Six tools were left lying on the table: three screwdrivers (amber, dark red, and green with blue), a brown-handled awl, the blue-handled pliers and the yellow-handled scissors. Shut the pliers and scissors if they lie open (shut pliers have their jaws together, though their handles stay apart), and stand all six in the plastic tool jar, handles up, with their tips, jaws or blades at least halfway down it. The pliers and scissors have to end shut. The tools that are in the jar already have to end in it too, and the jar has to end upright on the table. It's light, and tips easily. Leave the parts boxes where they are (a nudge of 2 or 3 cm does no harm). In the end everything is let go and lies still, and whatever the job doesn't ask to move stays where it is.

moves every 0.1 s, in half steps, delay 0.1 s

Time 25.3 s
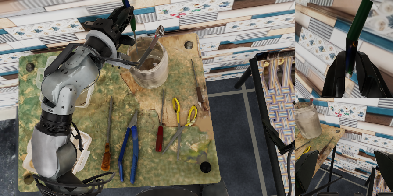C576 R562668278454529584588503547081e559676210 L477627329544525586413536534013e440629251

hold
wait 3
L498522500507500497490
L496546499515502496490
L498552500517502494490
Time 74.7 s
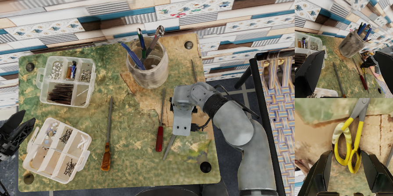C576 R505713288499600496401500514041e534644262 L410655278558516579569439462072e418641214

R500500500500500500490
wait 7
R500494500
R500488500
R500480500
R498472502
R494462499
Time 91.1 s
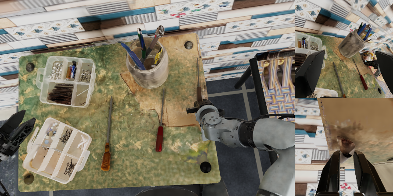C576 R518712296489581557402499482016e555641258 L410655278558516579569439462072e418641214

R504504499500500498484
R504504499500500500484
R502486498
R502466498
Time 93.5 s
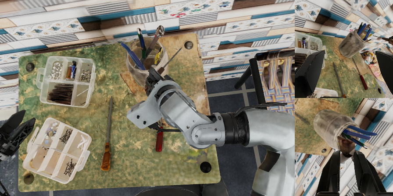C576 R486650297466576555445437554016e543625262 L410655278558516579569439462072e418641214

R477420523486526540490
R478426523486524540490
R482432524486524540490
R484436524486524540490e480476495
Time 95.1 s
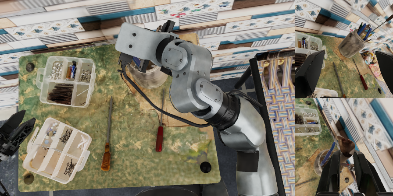C576 R480630314442559556541461583016e530625263 L410655278558516579569439462072e418641214

R497498504496506514490
R497504504494508513490
R497502504496508514490
R496500501496506514490
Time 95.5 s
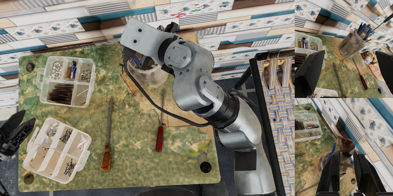C576 R481633315441557557548469582016e529628263 L410655278558516579569439462072e418641214

R496496501498504512490
R496490499501502508490
R496488497
R495488495
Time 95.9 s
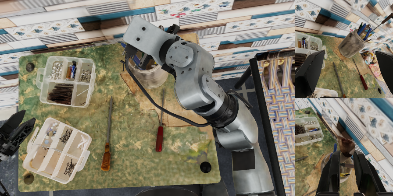C576 R481634316439556557553475581016e529630263 L410655278558516579569439462072e418641214

R495488495
R495488495
R494488497
R496488497
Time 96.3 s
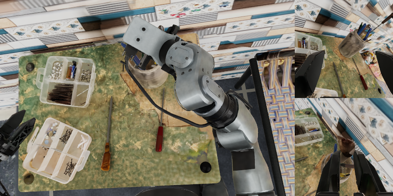C576 R481634316439555557553475581016e529630263 L410655278558516579569439462072e418641214

R498490498
R498494498
hold
hold
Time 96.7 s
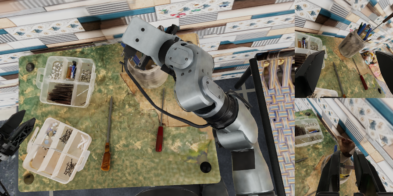C576 R480633316439554557553474581016e529630263 L410655278558516579569439462072e418641214

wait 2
R508502517502504502490
R516504533503508507490
R512530532499508504490
R508556525494506499490
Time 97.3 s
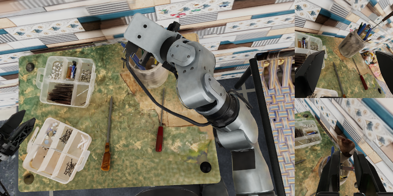C576 R481634318439552559555474580016e529631263 L410655278558516579569439462072e418641214

R501568518491504495490
R502568516491504495490
R500572514491502495490
R502572514493502493490
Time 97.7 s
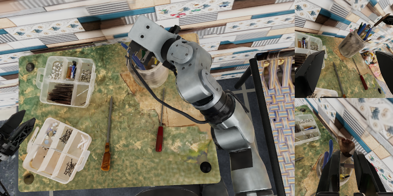C576 R482645321441557557556478580016e528636263 L410655278558516579569439462072e418641214

R500572514493502493490
R500572514493502493490
R501548510495502495490
R501544510497502495490
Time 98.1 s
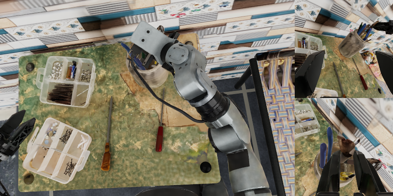C576 R482656323443561555556481580016e527640263 L410655278558516579569439462072e418641214

R501544508497500495490
R499548508495500495490
R501532506
R501528504
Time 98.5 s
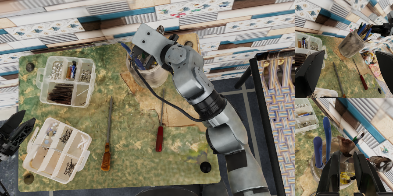C576 R482663324444563553557483581016e526642262 L410655278558516579569439462072e418641214

R499524504499500496490
R499526504
R500526502
R499518504500498498490
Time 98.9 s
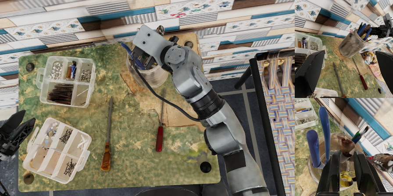C576 R482667325445565552557484581016e526642262 L410655278558516579569439462072e418641214

R500520502498498498490
R500522502
R496516499499498496490
R496510499
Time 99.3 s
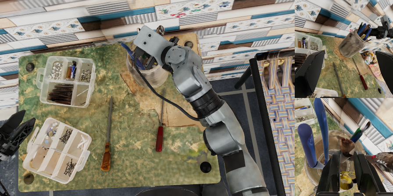C576 R482670325445566551557485581016e525643262 L410655278558516579569439462072e418641214

R500506500
hold
hold
hold
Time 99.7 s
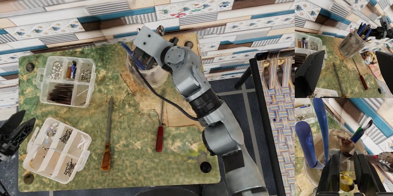C576 R482671325445566551557485581016e525642262 L410655278558516579569439462072e418641214

R498502500502500498518
R498502500502500498518
R498500500500500500514
hold
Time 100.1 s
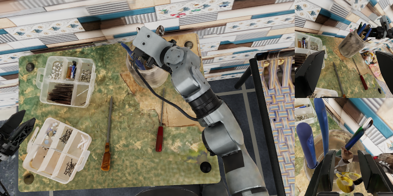C576 R482670326445566552557484581032e525643262 L410655278558516579569439462072e418641214

R500504498
hold
hold
R509478491
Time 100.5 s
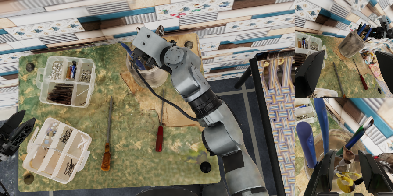C576 R482671325446566551557484581033e525642262 L410655278558516579569439462072e418641214

R519458482
R522440471501494496500
R522438463501490492500
R512454459503480482500
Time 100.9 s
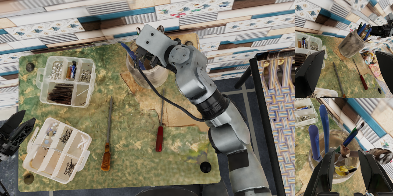C576 R485663323446567551555482581033e528642262 L410655278558516579569439462072e418641214

R500468460505470477500
R492488456506464473500
R490500456506464471500
R486508454506464471510
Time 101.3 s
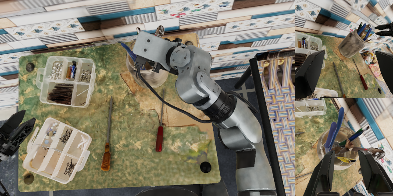C576 R486657316448573545537472589033e532638263 L410655278558516579569439462072e418641214

R485512451506464473510
R485520451506466473506
R483522451508466473500
R483528451508466473500
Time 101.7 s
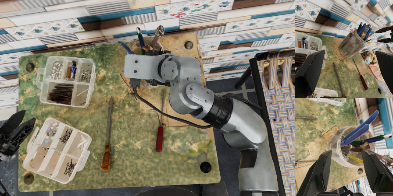C576 R482660307452580535511465593043e533636263 L410655278558516579569439462072e418641214

R485532451508466473500
R485534449508466473500
R485536449508466473500
R487540448508466475500
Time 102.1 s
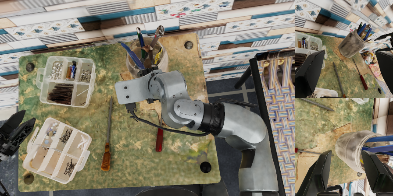C576 R479666297459587529483462591043e533637263 L410655278558516579569439462072e418641214

R489542448508466475500
R493542451510464475500
R495544451508464475500
R499542453507466477500
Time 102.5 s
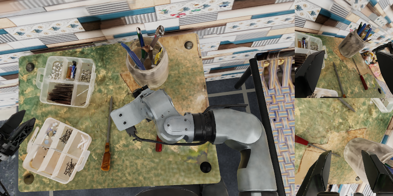C576 R476675287468592524457463582043e531637263 L410655278558516579569439462072e418641214

R501542454507466477500
R504540456509466477500
R506538456510464475500
R510536461510464475500
